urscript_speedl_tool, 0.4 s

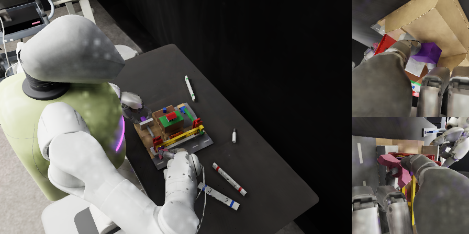R -53 954 530, -77 51 38, -63 -71 -31, 20, tips -40 -79 198, -37 -105 197, -20 -74 103, 1 -77 96, 20 -84 87. L -147 953 698, 38 86 -34, 80 -12 58, 19, tips -43 79 197, -42 108 198, -20 74 102, 0 76 96, 18 82 86. Camera 1023, 0 80 60, 100 0 0

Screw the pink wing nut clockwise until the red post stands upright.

speedl(in_tool([-0.002, 0.000, 0.000, -0.52, 0.02, 0.51]), a=5) # right
rq_move(255) # right
set_thumb([0.000, 0.000, 0.000]) # right
set_index([0.000, 0.000, 0.000]) # right
set_middle([0.000, 0.000, 0.000]) # right
set_ring([0.000, 0.000, 0.000]) # right
set_little([0.000, 0.000, 0.000]) # right
speedl(in_tool([0.000, 0.000, 0.000, 0.00, 0.00, 0.00]), a=5) # left
rq_move(255) # left
set_thumb([0.000, 0.000, 0.000]) # left
set_index([0.000, 0.000, 0.000]) # left
set_middle([0.000, 0.000, 0.000]) # left
set_ring([0.000, 0.000, 0.000]) # left
set_little([0.000, 0.000, 0.000]) # left
